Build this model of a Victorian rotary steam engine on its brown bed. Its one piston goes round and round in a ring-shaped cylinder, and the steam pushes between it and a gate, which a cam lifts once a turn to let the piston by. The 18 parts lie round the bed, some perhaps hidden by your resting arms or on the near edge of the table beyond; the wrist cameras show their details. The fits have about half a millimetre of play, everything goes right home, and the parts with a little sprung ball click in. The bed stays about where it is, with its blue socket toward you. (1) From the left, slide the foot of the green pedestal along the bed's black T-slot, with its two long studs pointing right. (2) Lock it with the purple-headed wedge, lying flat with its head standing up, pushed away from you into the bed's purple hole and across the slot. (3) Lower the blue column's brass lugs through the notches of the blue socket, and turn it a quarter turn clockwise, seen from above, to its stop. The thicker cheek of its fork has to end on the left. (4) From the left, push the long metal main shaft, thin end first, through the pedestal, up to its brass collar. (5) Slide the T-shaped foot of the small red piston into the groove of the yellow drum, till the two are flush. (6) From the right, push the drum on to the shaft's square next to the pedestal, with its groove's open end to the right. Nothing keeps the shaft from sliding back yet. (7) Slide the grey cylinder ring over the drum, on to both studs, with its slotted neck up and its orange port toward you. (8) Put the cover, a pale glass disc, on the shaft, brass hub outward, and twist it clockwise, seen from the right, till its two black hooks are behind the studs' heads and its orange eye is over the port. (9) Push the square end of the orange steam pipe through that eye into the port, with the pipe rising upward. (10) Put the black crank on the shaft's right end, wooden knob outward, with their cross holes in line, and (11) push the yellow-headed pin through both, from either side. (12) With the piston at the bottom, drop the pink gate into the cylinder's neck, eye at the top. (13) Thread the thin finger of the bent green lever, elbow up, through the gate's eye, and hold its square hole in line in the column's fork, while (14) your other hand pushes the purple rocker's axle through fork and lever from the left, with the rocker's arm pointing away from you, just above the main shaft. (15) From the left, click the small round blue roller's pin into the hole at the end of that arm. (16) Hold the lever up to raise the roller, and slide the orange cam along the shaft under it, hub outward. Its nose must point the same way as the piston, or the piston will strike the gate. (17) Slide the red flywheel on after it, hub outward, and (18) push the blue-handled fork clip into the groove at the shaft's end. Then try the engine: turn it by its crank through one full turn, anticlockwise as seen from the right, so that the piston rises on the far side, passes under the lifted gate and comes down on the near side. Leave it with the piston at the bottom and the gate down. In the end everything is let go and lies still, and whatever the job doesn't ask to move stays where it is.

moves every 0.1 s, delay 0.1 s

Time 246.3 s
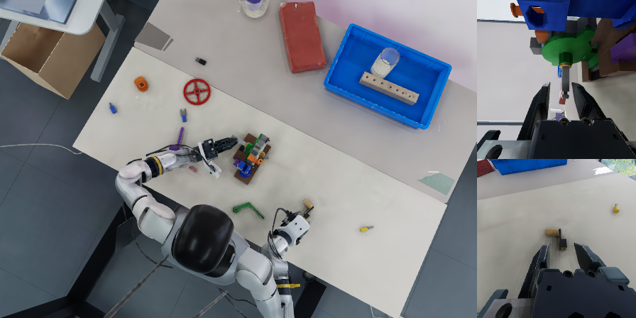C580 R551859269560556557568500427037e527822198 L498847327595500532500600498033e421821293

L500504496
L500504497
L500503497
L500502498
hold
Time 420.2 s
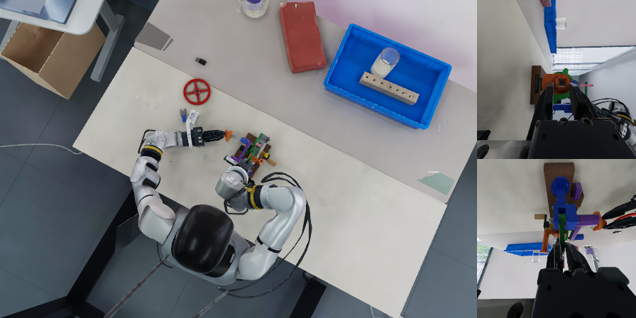C580 R506832309532579553415499553007e528773275 L489850334599502513502400496022e431826295

L502498501
L501497500
hold
hold
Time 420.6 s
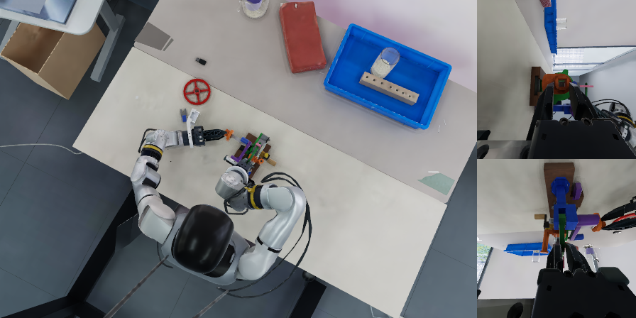C580 R506832309532579553415499553007e528773275 L490849335599502513503400496022e431826295

hold
hold
hold
hold
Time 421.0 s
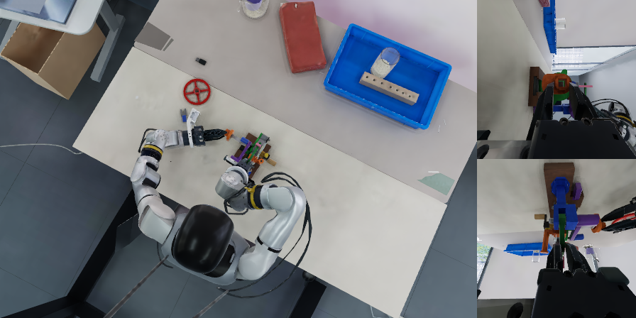C580 R506832309532579553415499553007e528773275 L490849335599502513502400496022e431826295

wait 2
L502501499501500500505
L503501498
L504501498
L505500498
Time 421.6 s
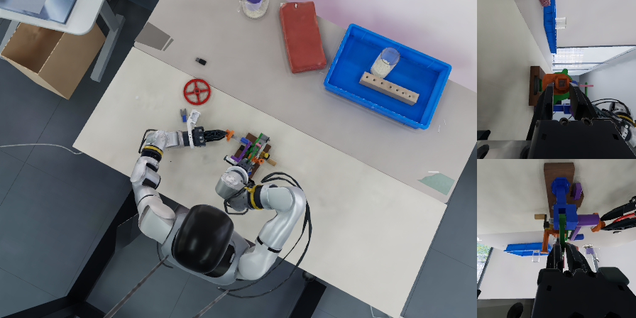C580 R506832309532579553415499553007e528773275 L490850334599502513503400496022e431826295

L506499497
L507499497
L508499496
L508499496
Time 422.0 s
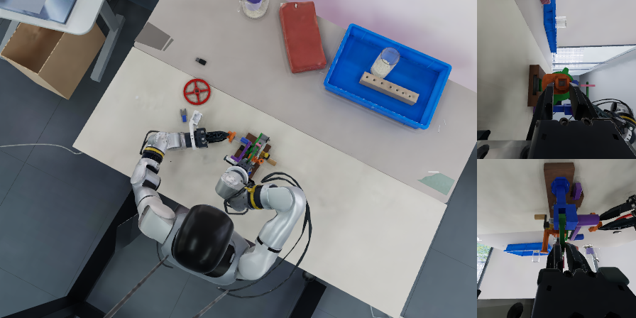C580 R506832309532579553415499553007e528773275 L492850333599502513503400496022e431827294

L506499497
L506499497
L507500497e505508494
L506500497e506508494
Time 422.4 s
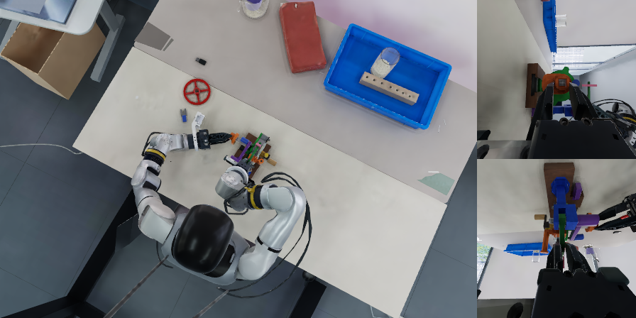C580 R506832309532579553415499553007e528773275 L495849332599501513502400496022e431829292

L506501496
L505501497
L506500496
L506500496
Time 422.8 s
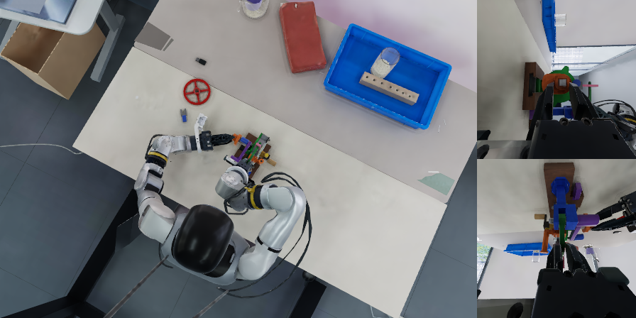C580 R506832309532579553415499553007e528773275 L496849331599502513502400496022e433831291

L506500497
L508500496
L508500496
L508500495
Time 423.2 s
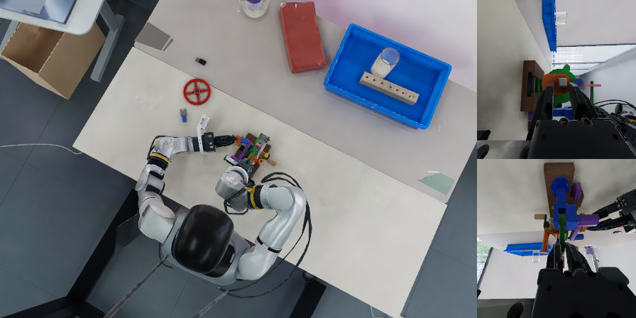C580 R506832309532579553415499553007e528773275 L498850329599502513503400496022e433832290

L508500495
L506500497
L503500498
hold
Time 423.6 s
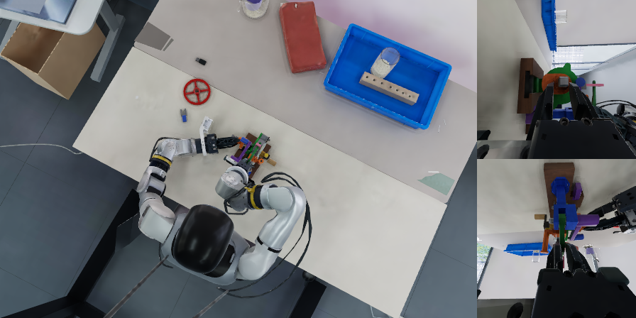C580 R506832309532579553415499553007e528773275 L500850328599502513502400496022e434833289

hold
hold
hold
L503500499
L504500498
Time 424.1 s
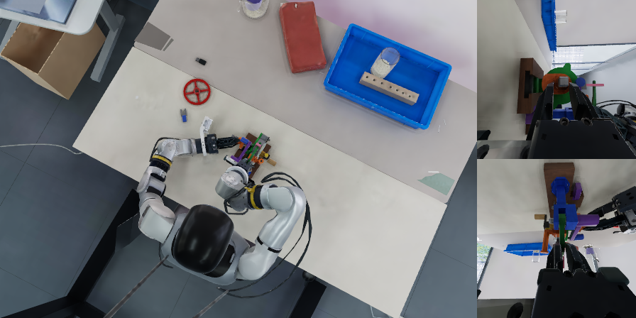C580 R506832309532579553415499553007e528773275 L500850328599502513502400495022e434833288

L505500497
L505500496
L505500496
L505500496
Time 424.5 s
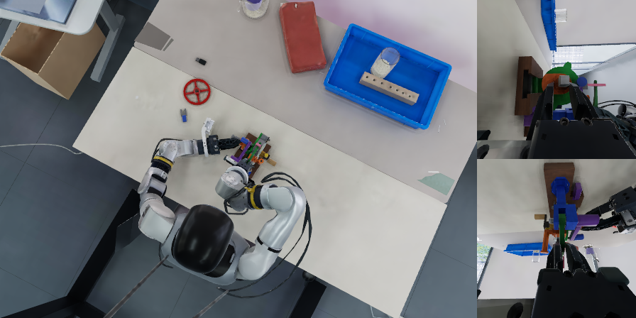C580 R506832309532579553415499553007e528773275 L502850327599502513502400495022e434834288

L504500496499501500500
L504500495
L504500496
L504500496
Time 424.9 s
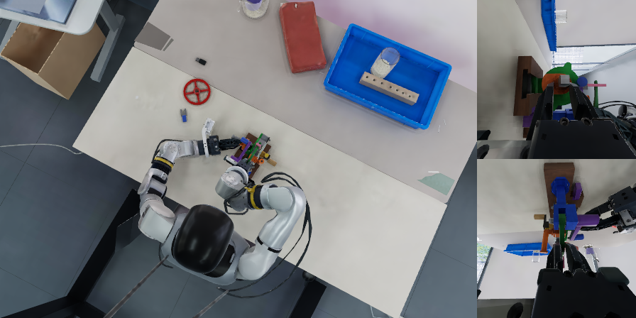C580 R506832309532579553415499553007e528773275 L502850327599502514502400496022e434834287

L504500496
L504500496
L504500496
L503500497
L503500497
L503500497
L503500497500502500514
L503500497500502500512
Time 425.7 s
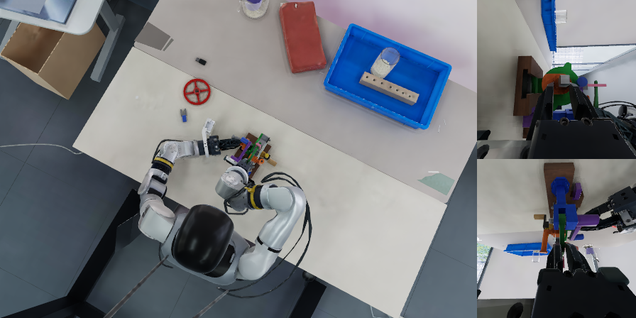C580 R506832309532579553415499553007e528773275 L502850327599502513502400496025e435834287

L503500498500501500507
hold
hold
hold
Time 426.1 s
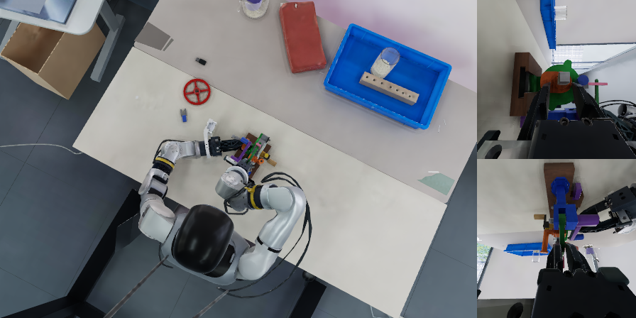C580 R506832309532579553415499553007e528773275 L503849326599501512502400496033e434834287

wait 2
L489501500
L478501501501499502500
L470500501501498502500
L470497501501497501500
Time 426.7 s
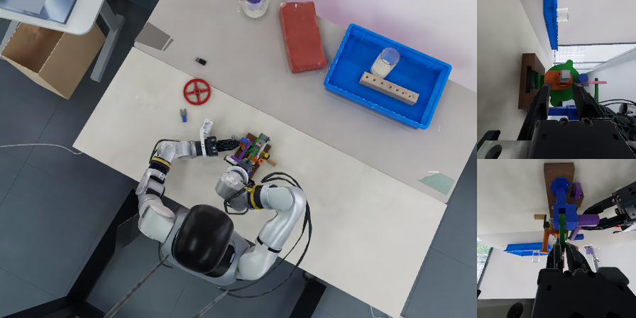C580 R506832309532579553415499553007e528773275 L497851326599505513506400495033e432833286

L476496508503494506510
L481498515505492512510
R501500501498499502494 L486499521506490517507
R501501501495499504494 L486500523506489518500e501504495
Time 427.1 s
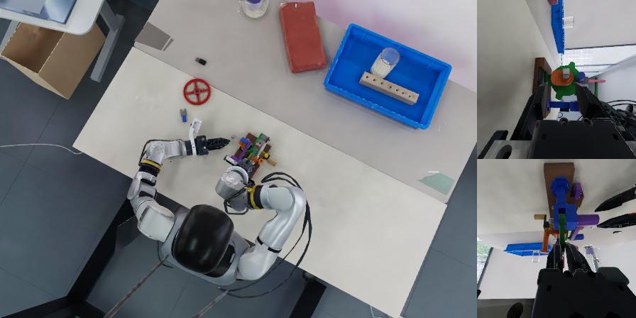C580 R507832309531579553415499553007e529773275 L490852330596518520520402492043e427833284

R501501502493500505494 L486501523505488518500e505505495
R500502502492500505494 L484502523505488519500
R500502502492500505494 L482505523506488522500
R500502502492500505494 L484503522506489520500
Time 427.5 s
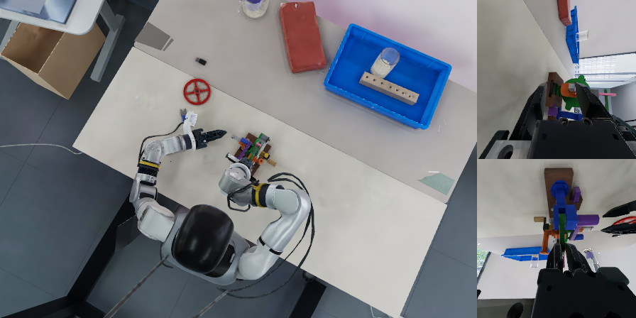C580 R507833310527584547415498552007e532773273 L487853337588536532541409490043e428834284

R500502502492500505494 L486500523506489519500
R500502502491500505494 L486500523506489519500e509501505
R500501501494500504494 L486501523506489520500e511502505
R499500500497500502494 L484503522506489521500
